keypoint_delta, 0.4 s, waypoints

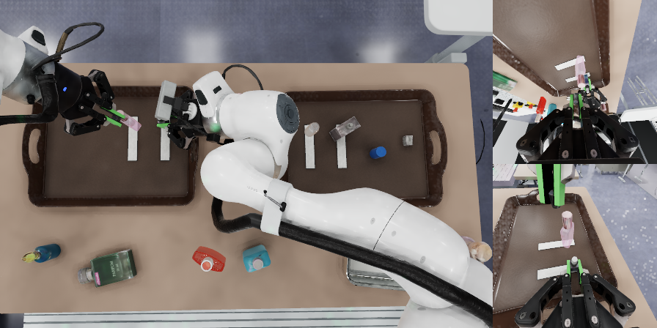R -170 817 183, -79 61 10, 14 1 99, 18. L -248 708 165, 42 89 -18, 38 0 92, 13. Camera 854, 3 99 10, 100 -3 0

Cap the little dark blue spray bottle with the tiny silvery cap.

R500500500503500518498500483 L541510507496501495508501517
